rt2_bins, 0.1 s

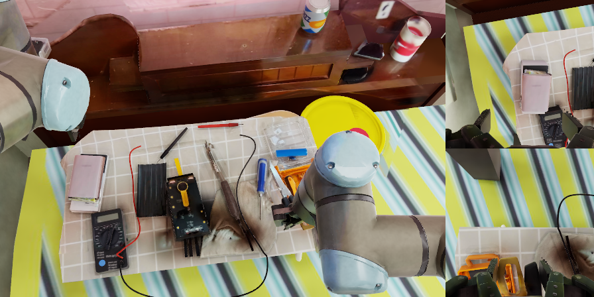R 241 -191 79, -2 0 -100, -5 100 0, 54. L 409 275 177, -20 2 -98, -11 -99 0, 87. Camera 70 -3 840, 41 -6 -91, -7 -100 3

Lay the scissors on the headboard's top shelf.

0 135 128 130 128 128 124 214 128 128 128 128 128 128 0
